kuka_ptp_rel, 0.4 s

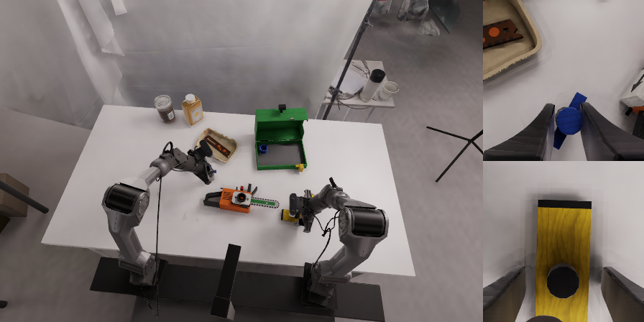R joints 15 99 -34 32 34 -113, 230 -239 19, 3 31 -95, 100 -8 1, 62. L joints -14 103 -62 -45 34 76, 379 123 89, 31 -46 -83, -83 -55 0, 19. Camera -150 -30 1059, 51 2 -86, 6 -100 1

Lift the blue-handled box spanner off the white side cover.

R: PTP_REL {A1 0.10, A2 0.07, A3 -0.12, A4 -0.05, A5 0.05, A6 0.14}
R: GRIP(62.2)
L: PTP_REL {A1 0.08, A2 -0.07, A3 0.31, A4 -0.77, A5 -0.39, A6 0.86}
L: GRIP(44.6)
